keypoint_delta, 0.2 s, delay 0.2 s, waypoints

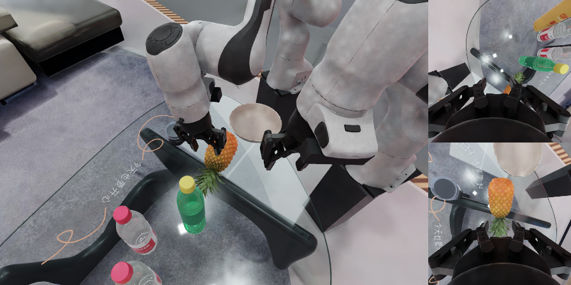R -22 522 383, 19 98 1, 93 -18 -33, 58. L 143 400 256, -13 99 4, -99 -13 -5, 58. Camera 666, 0 79 61, 100 0 0

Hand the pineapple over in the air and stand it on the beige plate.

R494516474509499503498500499 L504478491528510489519495498
